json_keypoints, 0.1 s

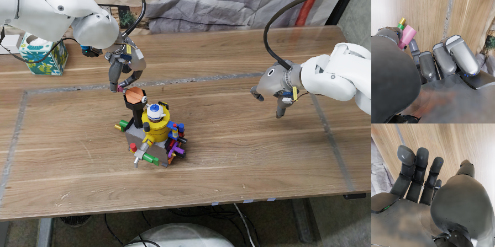R 504 -275 208, -13 5 -99, 90 43 -10, 58, tips -67 129 239, -68 201 237, -92 134 186, -105 129 163, -107 127 139. L 561 136 237, -3 60 -80, 82 -45 -37, 14, tips -68 148 217, -67 175 218, -36 153 135, -15 153 131, 1 157 123. Camera 23 -17 876, 55 -3 -84, -5 -100 0
{"right": {"points": [519.2, -281.4, 327.0, 468.7, -292.3, 211.9, 538.5, -258.5, 204.5], "thumb": [-67.3, 129.0, 239.2], "index": [-68.2, 200.8, 237.5], "middle": [-91.8, 134.0, 185.8], "ring": [-105.1, 129.3, 162.5], "little": [-107.3, 127.3, 138.9]}, "left": {"points": [565.1, 63.8, 333.2, 575.3, 128.3, 231.0, 547.4, 143.4, 243.5], "thumb": [-68.3, 148.4, 217.0], "index": [-67.3, 174.6, 217.5], "middle": [-35.6, 153.0, 135.1], "ring": [-15.1, 153.5, 130.7], "little": [1.2, 157.3, 123.1]}}

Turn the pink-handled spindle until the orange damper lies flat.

{"right": {"points": [519.3, -281.3, 327.1, 467.7, -292.5, 212.1, 539.7, -257.7, 204.4], "thumb": [-67.4, 129.3, 239.1], "index": [-68.4, 200.2, 237.4], "ring": [-105.0, 129.3, 162.4]}, "left": {"points": [546.0, 73.3, 337.9, 564.9, 133.4, 235.3, 547.7, 142.8, 239.6], "thumb": [-68.3, 148.5, 217.0], "middle": [-35.6, 153.1, 134.9], "little": [1.2, 157.2, 123.2]}}
